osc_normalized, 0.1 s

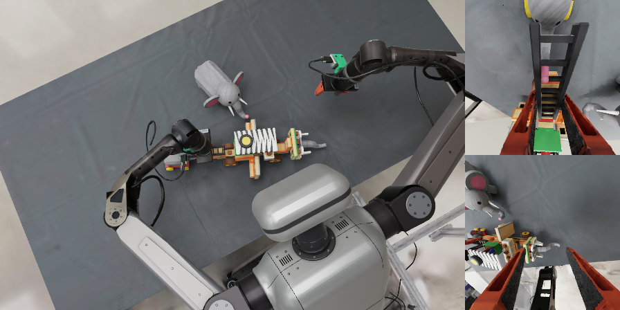R 365 -317 249, 12 21 -97, -40 -88 -24, 62. L 413 75 106, -11 -21 -97, 91 -40 -2, 31. Camera 151 139 1281, 18 -10 -98, -49 -87 0

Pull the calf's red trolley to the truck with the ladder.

[0.000, 0.000, 0.000, 0.000, 0.000, 0.000, -0.26, -0.015, -0.034, 0.000, 0.000, 0.000, 0.000, 0.48]
